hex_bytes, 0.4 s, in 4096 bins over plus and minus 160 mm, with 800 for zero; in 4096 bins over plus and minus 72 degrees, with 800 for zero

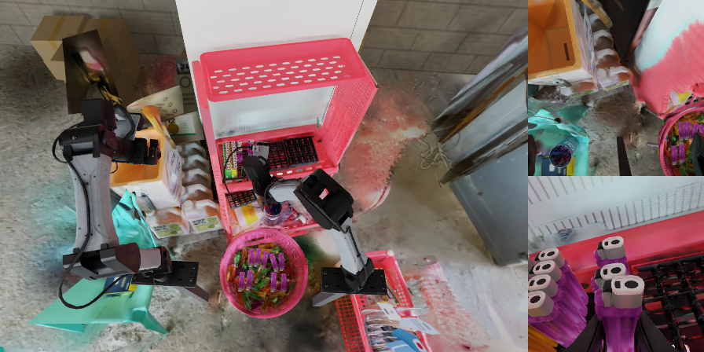R -39 921 598, -18 39 90, 97 23 9, 21. L -348 678 447, 4 88 47, 100 -1 -6, 98. Camera 981, 0 88 48, 100 0 0

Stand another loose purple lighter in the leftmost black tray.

7D484B80480680B804D9C800800800800800800000
